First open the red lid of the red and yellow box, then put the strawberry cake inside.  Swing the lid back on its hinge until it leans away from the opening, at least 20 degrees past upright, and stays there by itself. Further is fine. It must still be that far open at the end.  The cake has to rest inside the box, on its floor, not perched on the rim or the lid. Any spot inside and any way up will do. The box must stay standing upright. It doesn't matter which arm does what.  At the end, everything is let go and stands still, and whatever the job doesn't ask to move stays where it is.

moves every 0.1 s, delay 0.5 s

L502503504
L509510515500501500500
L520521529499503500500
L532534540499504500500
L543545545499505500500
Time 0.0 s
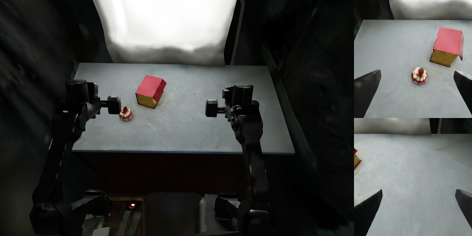C558 R550663368502564577600500498086 L428659370503561579600500497086

L553555544499506500500
L561562538499506500500
L565567528499506500500
L564566518499506500500
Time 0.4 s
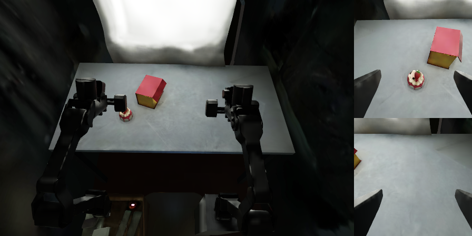C558 R550663368501564577600500498086 L436667379505562578600500493086

L558562508499506500500
L549554500500504500500
L537541497500503500500
L521525497
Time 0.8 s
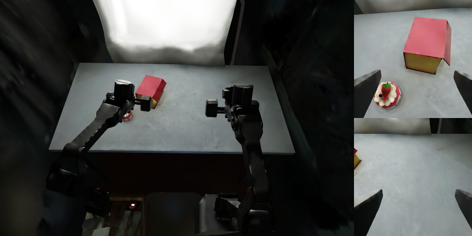C558 R550663368501564577600500498086 L463695394512564576599501483086

L507508499
hold
hold
hold
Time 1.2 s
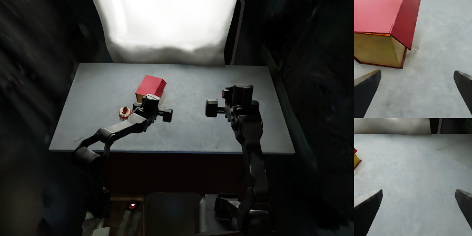C558 R550663368501564577600500498086 L481715393516564575597501477086

hold
L502501505501500500500
L504502510503501499500
L505503513503501499500
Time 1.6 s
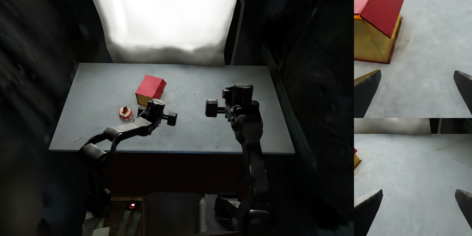C558 R550663368501564577600500498086 L482717393516564575597501477086

L505503513503500499500
L505503514503500500500
L505503514503500500500
L505503514503500499500
L505504514
L504503514503500500500
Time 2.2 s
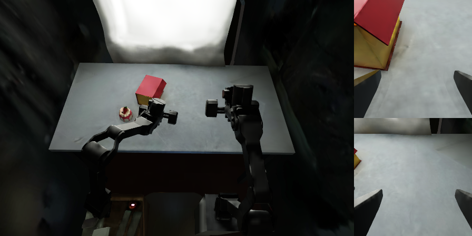C558 R550663368501564577600500498086 L483718398517561577597501477086

L505500514503500500500
L504496510502500500500
L504491508502500499500
L501487505
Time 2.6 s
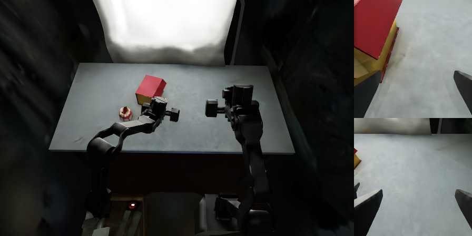C558 R550663368501564577600500498086 L485719402518558579597501477086

L500486502
L500485501
L500485501
L500484500
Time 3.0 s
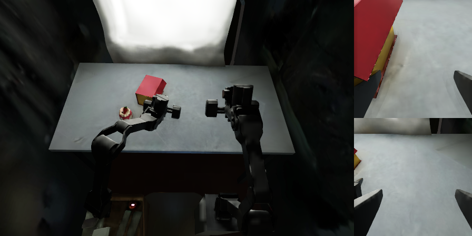C558 R550663368501564577600500498086 L487718407518556581597501477086

L499485500
L499485501
L499485501
L499485501
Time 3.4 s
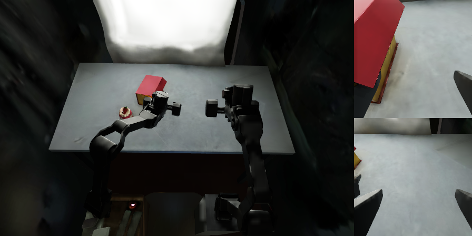C558 R550663368501564577600500498086 L487712407518556581597501478086

L498486501
L496486501
L494485502
L492489503499501501500
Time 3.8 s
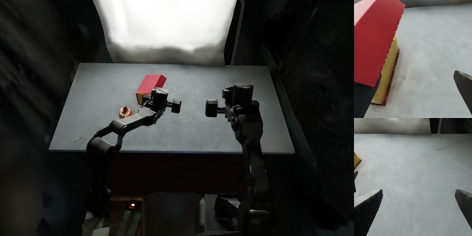C558 R550663368501564577600500498086 L487706408518555581598501478086

L490491504
L489493504498500500500
L487493504
L487494504499500500500
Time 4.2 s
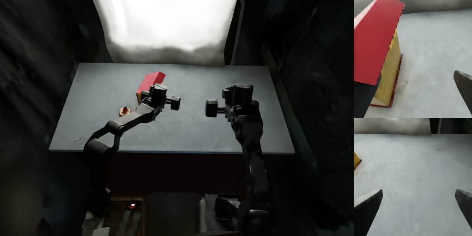C558 R550663368501564577600500498086 L485701408518556581597501478086

L487495505498500500500
L487496505
L487497504498500501500
L486499504
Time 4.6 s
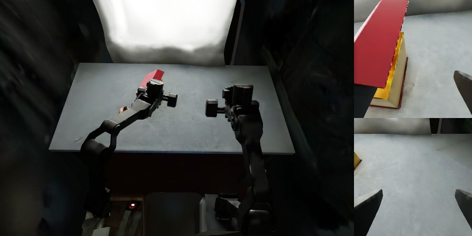C558 R550663368501564577600500498086 L481699410518558580597501477086

L486499505498500501500
L486500505497500500500
L486499505
L487499504497501500500
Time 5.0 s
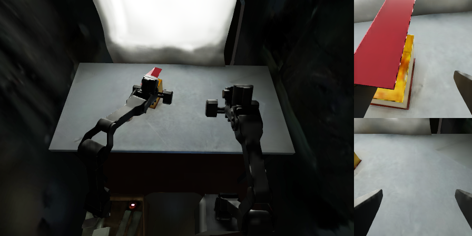C558 R550663368501564577600500498086 L476697412518559578597500477086

L486500504
L486500504497500501500
L487500505
L486499505498500501500
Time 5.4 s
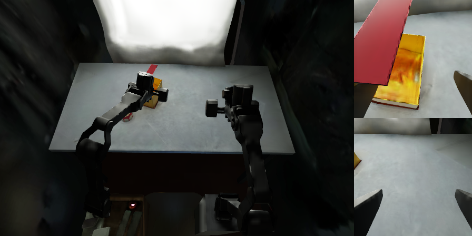C558 R550663368501564577600500498086 L469696414517562576597500478086

L486500505497500500500
L486500505
L488500504498500501500
L492501503
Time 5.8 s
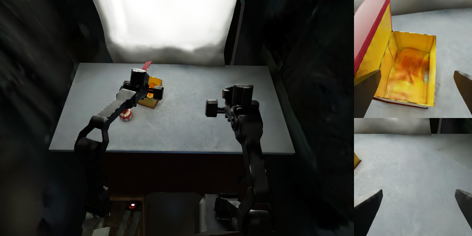C558 R550663368501564577600500498086 L464696416517565574597501478086

L493497502497501501500
L491495502496500500500
L494491501496500500500
L498489500495500501500
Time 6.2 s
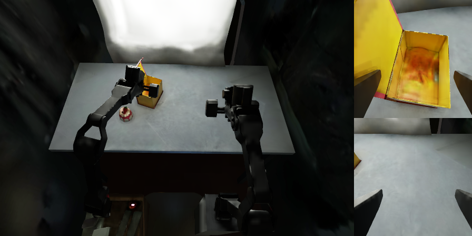C558 R550663368501564577600500498086 L459696418516567572598500478086

L503486498496501501500
L504486497496500501500
L505487498496500501500
L504488498495500501500
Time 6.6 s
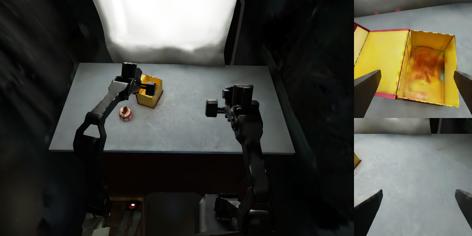C558 R550663368501564577600500498086 L456693419516571569597500478086

L502492499
L501498499
hold
hold
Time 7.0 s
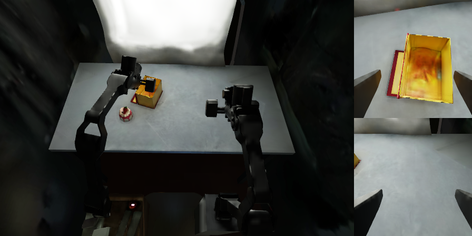C558 R550663368501564577600500498086 L457688418515575565597500477086

hold
hold
hold
L497504497499499500500
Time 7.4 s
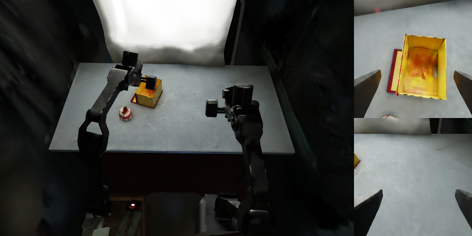C558 R550663368501564577600500498086 L458686417515577563597500477086

L487512489496498501500
L475522479492496502500
L465531468488495502500
L462535459486494502500
L463536454485493502500
L468532455486494501500
L475525462489495501500
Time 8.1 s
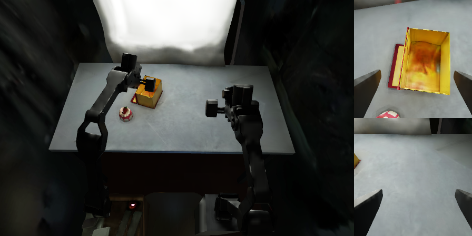C558 R550663368501564577600500498086 L453691413512580559598500480086

L485516475493497500500
L494506490
L499500498
hold
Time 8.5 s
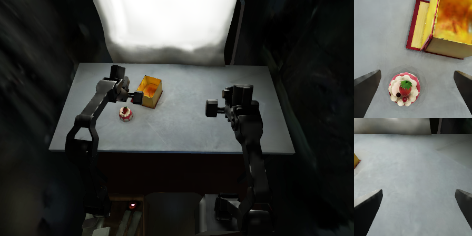C558 R550663368501564577600500498086 L437705394504591541599500490086

hold
hold
hold
L501504502
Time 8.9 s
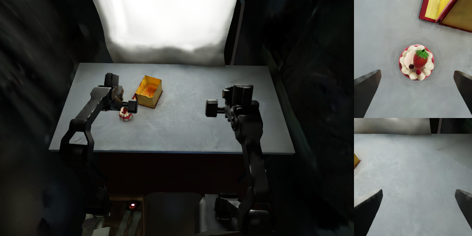C558 R550663368501564577600500498086 L434708390503593537600500492086

L500510504
L500508503
L500508502
L500508503
L500509503
L500509503
L500508503500501500500
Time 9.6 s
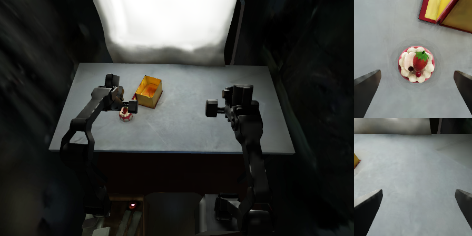C558 R550663368501564577600500498086 L434710391503593537600500492086

L500507502
L501507501
L500506502
L500505502
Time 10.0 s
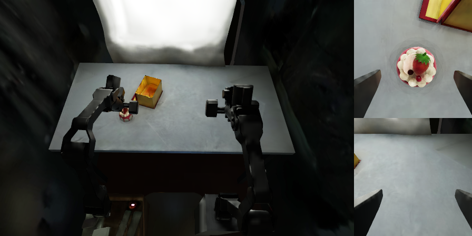C558 R550663368501564577600500498086 L434714392503593538600500491086

L500505501
L500505502
L500506501
L500505501
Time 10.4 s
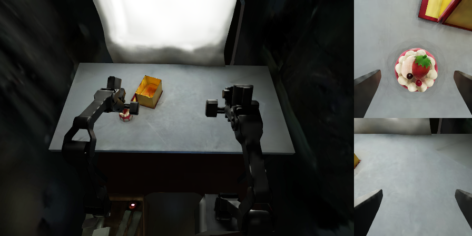C558 R550663368501564577600500498086 L434716393503593538600500490086

L500504501
L500505501
L500505502
L500505501
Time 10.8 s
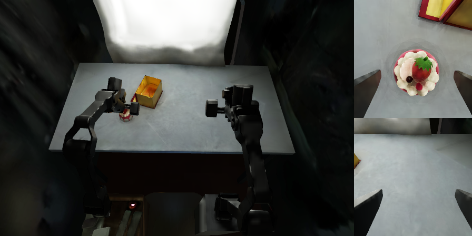C558 R550663368501564577600500498086 L434718393503593538600500490086

L500505501
L500505501
L499503501
hold
